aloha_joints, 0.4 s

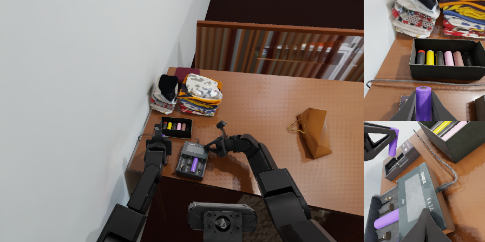R joints -39 7 19 -37 -54 56 56, 531 -29 44, 12 88 -46, 75 -38 -54, 0. L joints 17 -9 -20 87 12 18 -37, 551 167 80, 88 -2 -47, -2 -100 0, 17. Camera 0 48 871, 63 4 -77, 5 -100 -1
[0.291, -0.162, -0.353, 1.513, 0.202, 0.320, -0.654, 0.17, -0.686, 0.123, 0.324, -0.653, -0.938, 0.981, 0.971, 0.00]

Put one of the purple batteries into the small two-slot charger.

[0.268, -0.187, -0.331, 1.503, 0.228, 0.303, -0.596, 0.00, -0.668, 0.127, 0.333, -0.630, -0.927, 0.976, 0.976, 0.00]
